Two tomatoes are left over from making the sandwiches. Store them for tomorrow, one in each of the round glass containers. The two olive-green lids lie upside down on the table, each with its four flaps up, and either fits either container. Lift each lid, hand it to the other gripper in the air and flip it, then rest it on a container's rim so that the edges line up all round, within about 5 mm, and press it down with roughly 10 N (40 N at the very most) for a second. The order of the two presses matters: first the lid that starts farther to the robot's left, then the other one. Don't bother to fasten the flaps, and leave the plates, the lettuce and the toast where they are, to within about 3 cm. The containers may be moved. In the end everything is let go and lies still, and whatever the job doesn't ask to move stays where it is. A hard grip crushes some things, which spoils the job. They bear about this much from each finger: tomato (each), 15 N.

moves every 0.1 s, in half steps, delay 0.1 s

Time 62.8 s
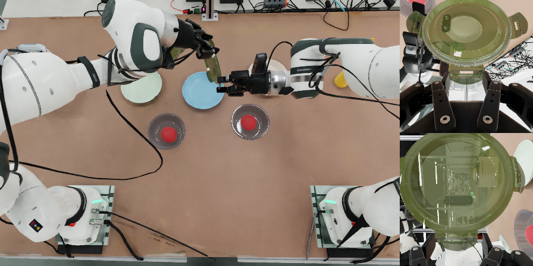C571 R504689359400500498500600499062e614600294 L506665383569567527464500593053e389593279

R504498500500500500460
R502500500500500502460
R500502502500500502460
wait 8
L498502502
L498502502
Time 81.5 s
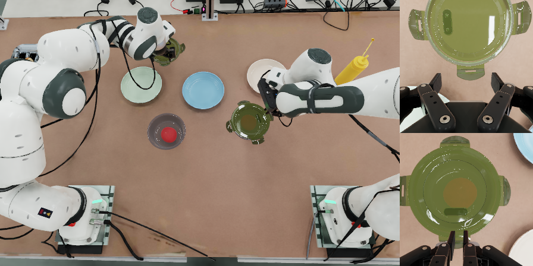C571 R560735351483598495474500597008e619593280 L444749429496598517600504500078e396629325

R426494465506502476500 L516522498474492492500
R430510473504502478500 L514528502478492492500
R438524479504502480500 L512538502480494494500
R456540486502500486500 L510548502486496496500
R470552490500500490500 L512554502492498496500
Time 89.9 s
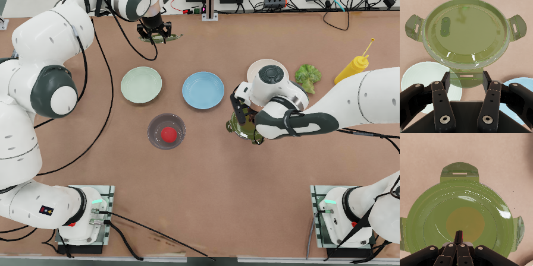C571 R545741345501600500474501597000e609597284 L446717429500600500600500505053e393625324

R496524504
R496520504
R496522504
R496524504
R496524504
R496526504
R496528504
R496528504
R496532502
R498532502
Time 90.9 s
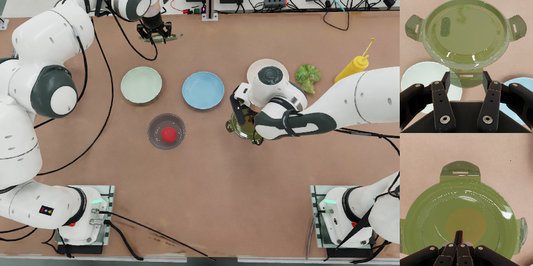C571 R544743345501600500474500597000e608598285 L446717429500600500600500505053e393624324

R498532502
R498532502
R498532502
R498532502
R498534502
R498534502
R498534502
R498534502
R498532500
R498532500
R498532500
R498532500
R498534500
R500500500
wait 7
R500472500 L508484484498492494490
R500444500 L516468470496482490490
R494412502494506504540 L531444446492470484490
R490382504488512510540 L541426426488462480490
R482386504480520516540 L543420418486458478490
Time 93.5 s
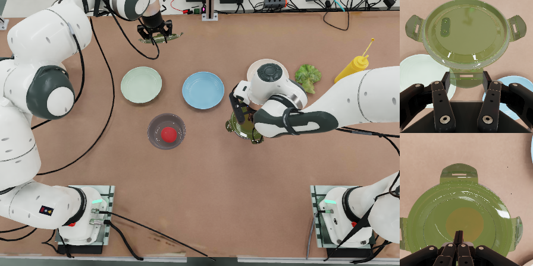C571 R543738346501600499475502597008e609597284 L449713425504600498599496516053e393621321

R476402502474524522540 L541422416486458478490
R480434500476522520540 L529440430488468482490
R476454500474524520540 L527446434488468480490
R470462500472526522528 L531446436486464478490
R472468498476520518516 L527460450488470482490
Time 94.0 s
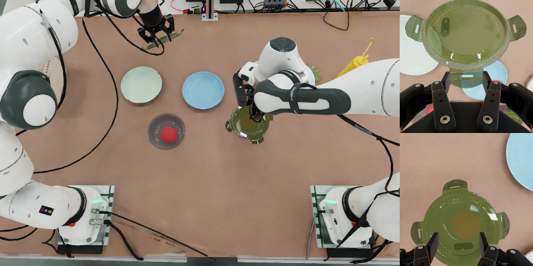C571 R540725347489598486488513598068e614595281 L456699413517598494591487540053e390611312

R466468504474522520500 L529454448488468480490
R460468508470526522500 L533446444488462478490
R454466512464530526500 L539440440486456474490
R454466518462532528500 L537436436486454474490
R454466520462534528500 L535436436486454474490
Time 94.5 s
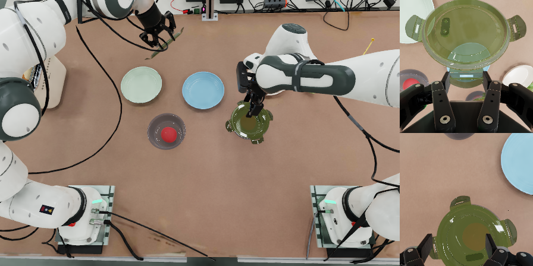C571 R536719347474592472502530596077e614595284 L462690404531595493576480562053e387604304

R452464522462534528500 L533438438486454476490
R452464520464534528500 L531442442484454476490
R450462519464534530500 L529446446484454476490
R450460519464534530500 L529450450484454474490
R452460520462534530500 L526454454486454474490
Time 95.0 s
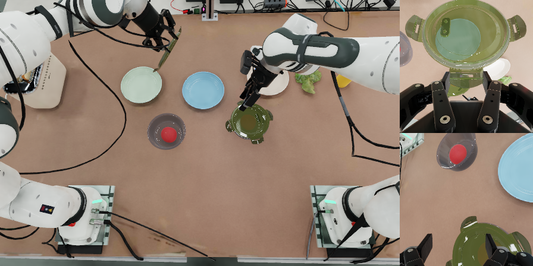C571 R529713350452579461516552584077e614598289 L469679394547588496549477584053e384596292

R452458522462534528500 L526456458486454476490
R454458522462534528500 L524458460486452476490
R454458522462534528500 L524460464484454476490
R454458522462536526500 L524462468484454476490
R454458524460536526500 L522466472484454476490
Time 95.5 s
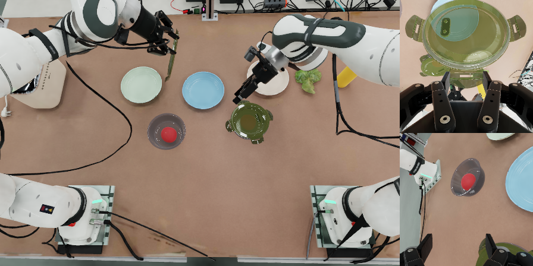C571 R522707352432559457520572567077e614600294 L473672388560580505517481597053e381592281

R454456522460536526500 L522468476484454476490
R454456522460536526500 L522470478484454476490
R456458520460538526500 L522472480486454476490
R458458518460538526500 L522474482486458476490
R460458516458536526500 L524474482486460478490
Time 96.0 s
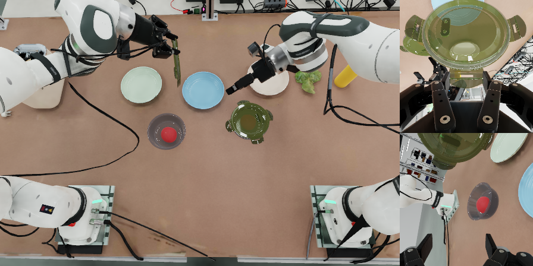C571 R514700356415537463519588544077e614601297 L475669386568571518483491598053e380590272

R462458514458536526500 L522476484488468482490
R464458516458536526500 L522478488492476486490
R460460516460536526500 L520480490496488490490
R458460516460536526500 L520482492498494492490
R450464511464532522500 L520482494
